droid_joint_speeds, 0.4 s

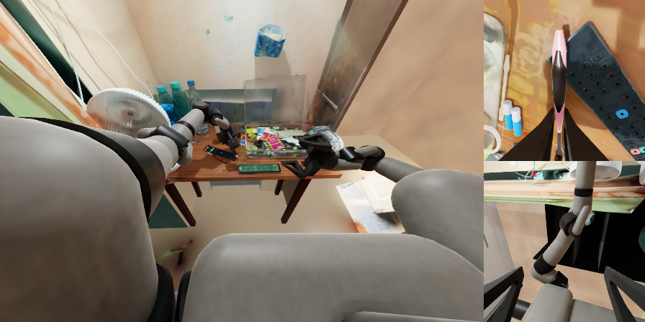R joints -4 74 -10 -125 134 66 -39, 362 -86 205, -4 95 30, -1 30 -95, 89. L joints -53 11 -22 -44 -57 -63 -71, 624 112 20, 7 -19 -98, -35 92 -20, 10. Torso joints 560. Base. Camera 64 62 461, 72 0 -70, 0 -100 0

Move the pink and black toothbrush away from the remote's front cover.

[0.00, 0.00, 0.00, 0.00, 0.00, 0.00, 0.00, 0.01, -0.11, 0.24, -0.44, -0.23, 0.64, 0.16, -0.15, 1.00, 0.000, 0.000, 0.000, 0.000]
